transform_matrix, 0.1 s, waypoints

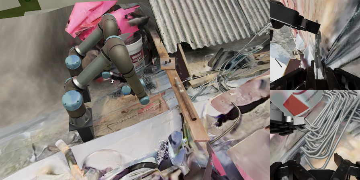R 428 107 -51, 21 64 -74, 78 -57 -27, 87. L 448 200 -6, 84 -48 -25, -1 44 -90, 20. Camera 216 -903 1032, 18 67 -72, 97 -26 0
right matrix: 0.595 0.776 0.210 0.428 0.518 -0.571 0.637 0.107 0.614 -0.270 -0.742 -0.051; gripper: 0.087
left matrix: -0.545 -0.014 0.838 0.448 -0.755 0.443 -0.484 0.200 -0.365 -0.896 -0.252 -0.006; gripper: 0.020

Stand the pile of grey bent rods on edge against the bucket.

right matrix: 0.599 0.774 0.204 0.428 0.519 -0.570 0.637 0.107 0.609 -0.275 -0.744 -0.051; gripper: 0.088
left matrix: -0.543 -0.005 0.840 0.448 -0.750 0.453 -0.482 0.200 -0.378 -0.892 -0.250 -0.005; gripper: 0.000
